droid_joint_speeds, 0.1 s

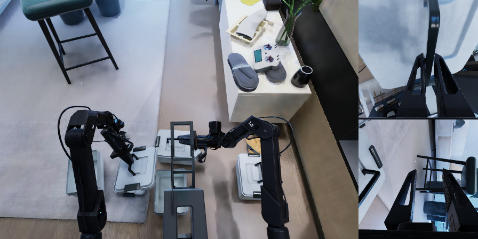R joints 45 85 -59 -34 33 -152, 364 0 320, 16 97 -18, 15 15 98, 31. L joints -9 67 -78 59 -22 -2, 256 236 336, -48 -46 -75, 15 -88 44, 9. Camera -119 7 1291, 53 0 -85, -3 -100 -2

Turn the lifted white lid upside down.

[0.71, 0.62, 0.30, -0.41, -0.50, 0.23, 0.66, 0.00, 0.00, 0.00, 0.00, 0.00, 0.00, 1.00]
